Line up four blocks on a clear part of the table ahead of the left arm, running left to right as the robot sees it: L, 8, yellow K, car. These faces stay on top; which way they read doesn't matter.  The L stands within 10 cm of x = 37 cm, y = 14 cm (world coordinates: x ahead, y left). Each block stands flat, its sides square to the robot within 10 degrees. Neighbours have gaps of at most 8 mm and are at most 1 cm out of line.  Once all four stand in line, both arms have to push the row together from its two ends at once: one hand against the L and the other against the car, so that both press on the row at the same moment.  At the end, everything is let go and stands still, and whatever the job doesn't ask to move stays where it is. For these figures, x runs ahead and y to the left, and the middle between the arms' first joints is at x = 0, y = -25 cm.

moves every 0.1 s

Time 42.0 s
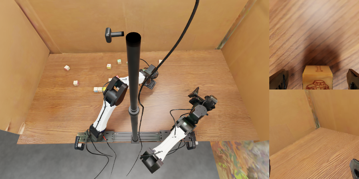C562 R595689343553504585580532448097 L518744391521593531582501443063

L498504499
hold
hold
hold
L500500500500500500460
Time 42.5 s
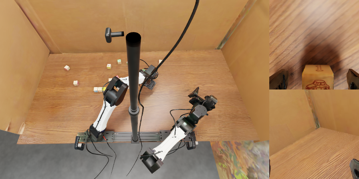C562 R595689343553504585580532448097 L518745391520593530583500444052

L500500500500500500460
L500500500500500500477
L500500500500500500489
L500500500500501500490
L500500500500501500490
L504472505503500498490
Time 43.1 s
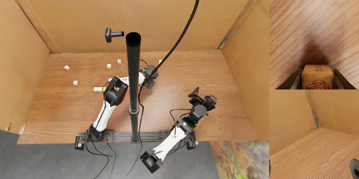C562 R595689343553504585580532448097 L518745390520593530583500444030

L508444510506500496490
L484435505502490497490
L463429503501481496490
L448437500499467496490
L439451502499456496490
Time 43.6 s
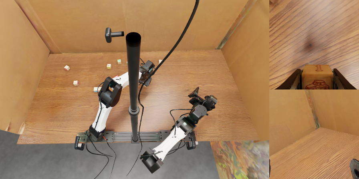C562 R595689343553504585580532448097 L508731387514595527592498460030

L439470500498449498490
L441482497497446499490
L443484496498445499490
L443481498501444499490
L442478498504443500490
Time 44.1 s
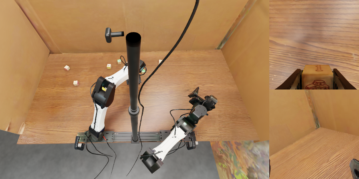C562 R595689343553504585580532448097 L488731384496598520599500517030

L442478498505443501490
L441479497506443502490
L441480497507443503490
L441481495508443505490
L441482495509444506490
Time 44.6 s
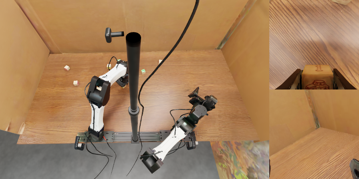C562 R595689343553504585580532448097 L464730381478597509559505581030

L438489494510445508490
L434496493510445510490
L436512494509455510490
L440526496508466509490
L458529499506480507490
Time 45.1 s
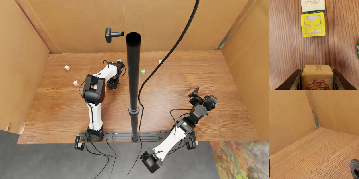C562 R595689343553504585580532448097 L442738379467594500503502600030

L472525499502490505490
L484517500501496504490
L489510500500498503490
L489503500500498503490
L490499501501499503490
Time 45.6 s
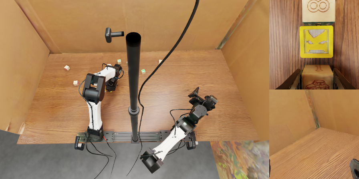C562 R595689343553504585580532448097 L438745379466594499498501600030

L491497501501499503490
L491497500500499503490
L492497500
L492497500
L493497501
L495498501
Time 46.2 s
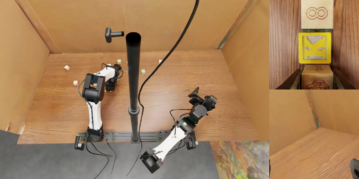C562 R595689343553504585580532448097 L437745380464593499497500600030

L497498500
hold
hold
hold
hold
R493511507498499501460 L499500498499500501490
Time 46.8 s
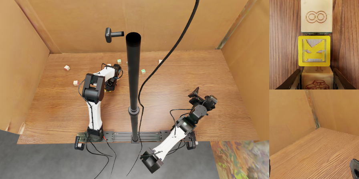C562 R595689344553504585580532449087 L436745380463593499497500600030

R486522514496499503460 L497500497499500502490
R475527523495498502460 L497500497499500502540
R472527525494501500460 L498500497498500501540
R465520528492500499461 L500479504502500500526
R462518529489500499481 L502457512506500499505
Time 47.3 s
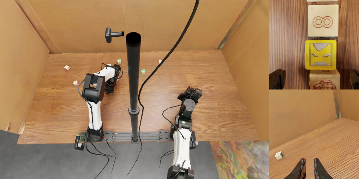C562 R575697357535511593589528464009 L435743378461592496497504600071

R456521527484494497500 L486440515509500491500
R451518526483487495500 L469428516512500483500
R444511526483478493500 L447436508510502471500
R435510526481470491500 L440451504508506463500
R426512524481463489500 L443483501505510456500
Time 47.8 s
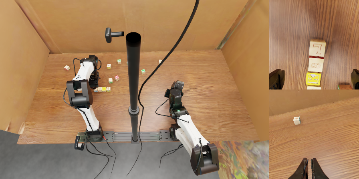C562 R552709368510538592598512484006 L411724378486599500486498599072

R419513521481458489500 L450507505506513452500
R416514516482455488500 L480537508505514458460
R415513513483453487500 L505560508504514466460
R414511510486452487500 L523549510505513477460
R414511507487451487500 L525534509505509485475
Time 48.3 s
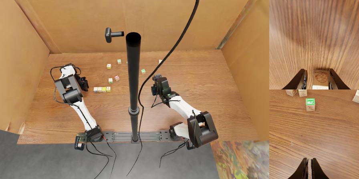C562 R522719374473567569593498538006 L399741376525597497493505600015

R415511504489450486500 L518517509505506491487
R416511503490449487500 L513511508504504494500
R418511502492448487500 L512507506503503495500
R419511501493448488500 L511505505502503496500
R417512501494449489500 L511503504502503496500
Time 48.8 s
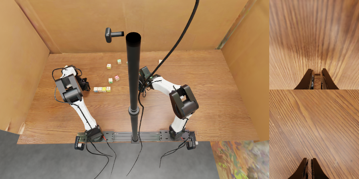C562 R491728376458586528552498586006 L400744377528596499494503600006

R414513501495449490500 L511503505502503496500
R414516503497456493500 L510503505502503496500
R415519504499462496500 L510502505502503496500
R423524504500473498500 L509502504502503497500
R429528504500481499500 L506501503502502498500
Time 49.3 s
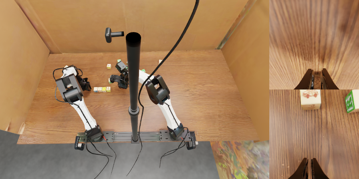C562 R459737379461592501505502600006 L402745378530595500496501600006

R447528500500489500500 L504500501
R462526498500494501500
R477518496500497501500
R483512498
R488507498
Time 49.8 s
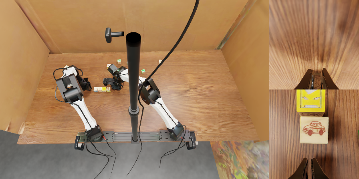C562 R448744379461592498498501600006 L403745378531595500497501600006

R490505498
R492505497
R492505497
R492506497
R492506497
R494505497
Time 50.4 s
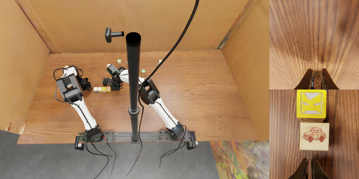C562 R446745379461592498498501600006 L403745378531595500497501600006

R497503498
hold
hold
hold
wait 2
R498501504 L503501500
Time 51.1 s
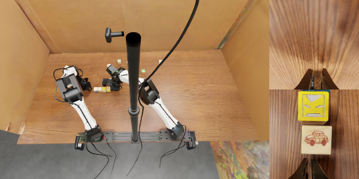C562 R445746379460592498498501600006 L403745378531595500497501600006

R496502507500500499500 L507502500499500500500
R494503505499500500500 L512499500499500496500
R493503501498500502500 L514496501500499493500
R493502497496500504500 L514495502501498491500
R491500494495500506500 L516494502501498489500
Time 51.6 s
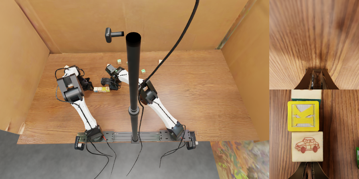C562 R442747381458591498498501600006 L407745379536593501498500600006

R490498494495499506500 L516494502501498489500
R492499492494499506500 L515495503502499489500
R493499492494499505500 L514495503502499490500
R494499492495499504500 L514495503501499490500
R494499492496498504500 L514496502501499491500
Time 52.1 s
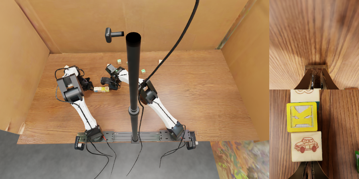C562 R441746381456590497499503600006 L407745379538592502498499600006

R494499492496498504500 L513496502501499491500
R494499492496498504500 L513496502501499491500
R494499492496498504500 L513496502501499491500
R494499492497498503500 L513496503501499492500
R494499492498498503500 L512497504502500493500
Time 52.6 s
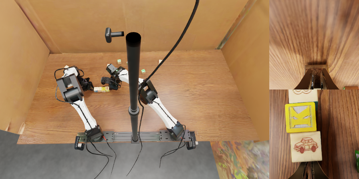C562 R441746381455589496500505600006 L408744379540592502496500600006

R494499492498498502500 L511497504502500494500
R495499492498498501500 L511498504501500494500
R495499492498498501500 L511498504501501495500
R494498492499498501500 L511498504501501495500
R494499492499498501500 L511498504501501495500
R494499492499498501500 L511498504501501495500
R495499492499498501500 L511498504501501495500
R495499492499498501500 L511498504501501495500
R495499492499498501500 L511498504501501495500
R494499492499498501500 L511498504501501495500
R498500493500498499500 L504501503500501500500
R501502494501498497500 L497505502499501504500
R503504496502498496500 L490507501498501509500
R506505497503498494500 L483509500497501513500
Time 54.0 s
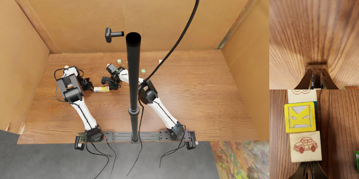C562 R441747381454589495500505600006 L408744379539592501497500600006

R517499498503498493500 L472499505499500514500
R527493499502499493500 L461488510502498513500
R532480501502500496500 L455474510502498511500
R533462505504501500500 L451467505502498511500
R525451508505501505500 L452463501501499511500
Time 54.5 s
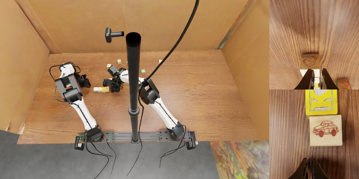C562 R445746376455589490497510600006 L402735381537593502496499600006

R518442511506501509500 L456462499501500511500
R511442513507501509540 L465470497499502510540
R508447511507501508540 L470481491496502509540
R509463510506501504523 L473494491496501509523
R512474511506502501505 L474501494497500510505
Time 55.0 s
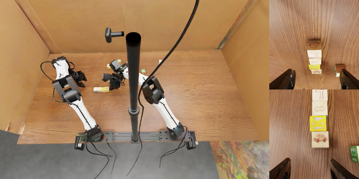C562 R444731377444582491495507600049 L398725380538592500498501600049

R514481511505503499500 L474503496498500510500
R515482512506503498500 L474502496498500510500
R516483512506503498500 L475502496498500510500
R516483513506503498500 L475502496499499510500
R514485511506503498500 L478502496499500509500
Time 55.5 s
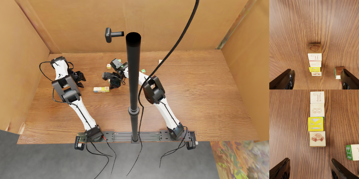C562 R445727379442581494496505600050 L396725379536593500497501600050

R511492507504502497500 L484502497499500508500
R507501502502501497500 L490501498499501506500
R503506500 L494500500499501504500
R502505500 L497499500
R500502500
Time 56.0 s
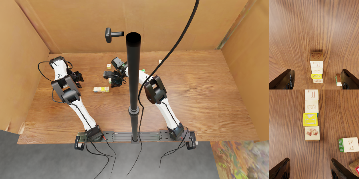C562 R447726380444583497497501600050 L392725379530595499497502600050

hold
L502501500
L502501500
L502501500
hold
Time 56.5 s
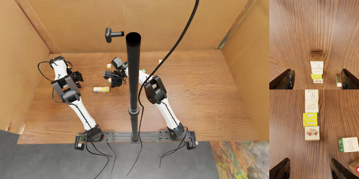C562 R447726380444583497497501600050 L392725379530595499497502600050

hold
hold
hold
hold
hold
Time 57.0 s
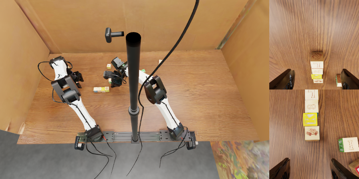C562 R447726380444583497497501600050 L392725379530595498497502600050

hold
hold
hold
hold
hold
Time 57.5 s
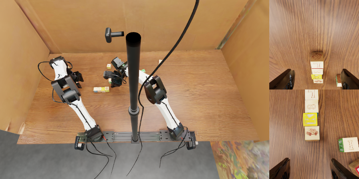C562 R447726380444583497497501600050 L392725379530595498497503600050

done
